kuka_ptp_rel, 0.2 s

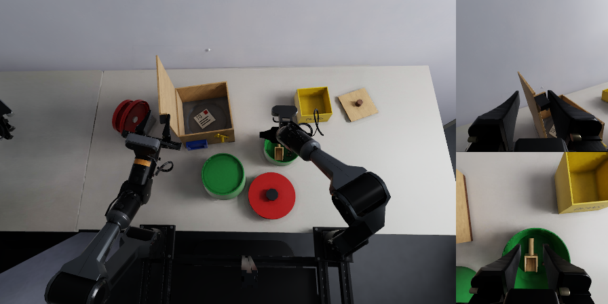R joints 31 105 -63 -21 36 48, 362 -138 97, 38 -2 -93, -4 -100 1, 36. L joints -11 61 -21 0 -37 11, 331 239 318, 98 -19 4, -18 -96 -20, 46. Camera -1 1 1031, 30 5 -95, 1 -100 -5

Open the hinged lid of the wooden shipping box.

R: GRIP(36.5)
L: PTP_REL {A1 3.43, A2 -0.55, A3 0.63, A4 5.15, A5 -0.57, A6 -5.95}
L: GRIP(46.5)
